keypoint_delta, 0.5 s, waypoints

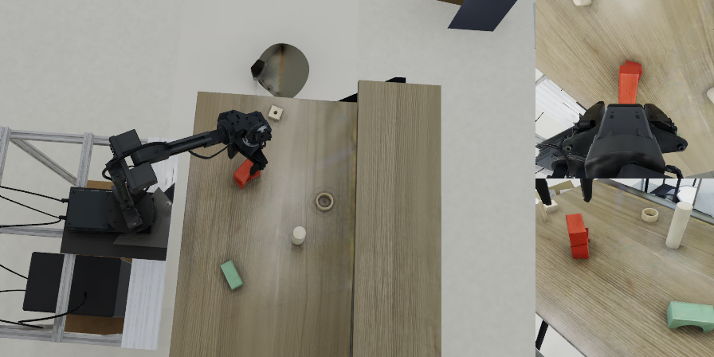R -53 1213 343, -20 95 -23, 78 1 -62, 50. Camera 1323, 0 97 24, 100 0 0

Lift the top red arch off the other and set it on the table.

R506553498496497496493496493
